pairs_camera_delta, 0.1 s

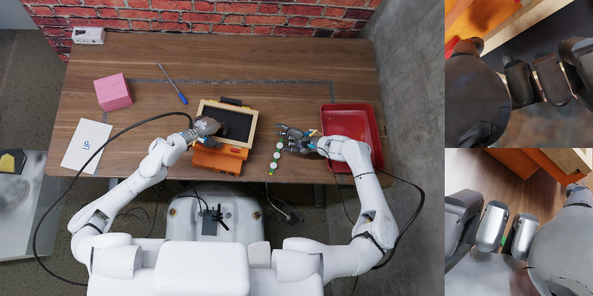R 225 -72 1307, -89 -35 29, -14 -39 -91, 61, tips -26 -121 250, -25 -196 252, -3 -137 150, 18 -140 143, 34 -152 127. L 0 -36 1243, 39 37 84, 20 -93 31, 31, tips -46 146 238, -45 185 237, -19 146 142, 0 150 132, 19 159 122. Camera 1306, 1 -32 -95

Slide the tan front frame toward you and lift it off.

R: position x=+0 y=+0 z=+0 rotation rx=+0.0 ry=+0.1 rz=+0.0 grip=+1 thumb thumb_x=+0 thumb_y=+0 thumb_z=+0 | L: position x=-3 y=+3 z=+9 rotation rx=-0.2 ry=-0.2 rz=-0.1 grip=-1
